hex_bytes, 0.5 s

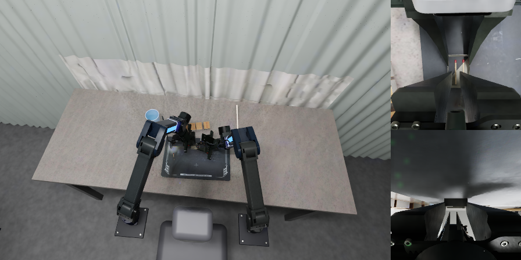R 18 1144 515, -84 54 11, -13 0 -99, 31. L -10 1124 523, 43 90 -6, -15 0 -99, 11. Camera 1161, 0 88 48, 100 0 0

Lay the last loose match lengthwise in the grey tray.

800800800800800800BF27658EE6BF6C974EBB3DF2
